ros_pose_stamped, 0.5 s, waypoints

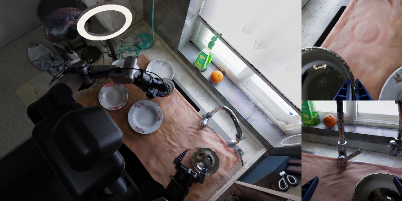R 342 -322 153, 94 24 -25, 26 -97 3, 101. L 440 45 97, 38 -56 -74, -86 -50 -7, 8. Camera 167 -181 1129, 19 23 -96, 78 -63 0
right_pose: {position: {x: 0.3422, y: -0.3219, z: 0.1530}, orientation: {x: -0.784, y: -0.111, z: -0.607, w: 0.069}}
right_gripper: {position: 0.1010}
left_pose: {position: {x: 0.4398, y: 0.0451, z: 0.0968}, orientation: {x: 0.802, y: -0.477, z: 0.326, w: 0.153}}
left_gripper: {position: 0.0078}

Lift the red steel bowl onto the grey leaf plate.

left_pose: {position: {x: 0.4594, y: 0.0830, z: 0.1090}, orientation: {x: 0.802, y: -0.476, z: 0.327, w: 0.151}}
left_gripper: {position: 0.0000}
